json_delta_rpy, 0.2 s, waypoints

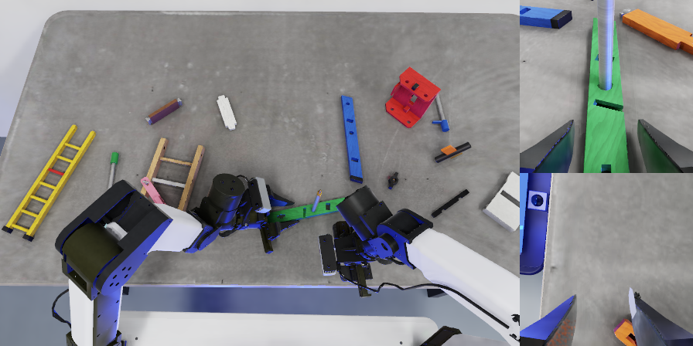R 187 -140 49, 2 23 -97, 99 11 5, 34. L 288 -47 19, 20 -87 -44, -97 -23 1, 41. Camera 13 15 839, 41 1 -91, 2 -100 0

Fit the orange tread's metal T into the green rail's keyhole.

{"right": {"position": {"x": -14.7, "y": -15.3, "z": 0.0}, "rotation": {"roll": -13.3, "pitch": -1.7, "yaw": 7.7}}, "left": {"position": {"x": 0.2, "y": -0.1, "z": 4.1}, "rotation": {"roll": -0.3, "pitch": -1.0, "yaw": -0.2}, "grip": 0.48}}
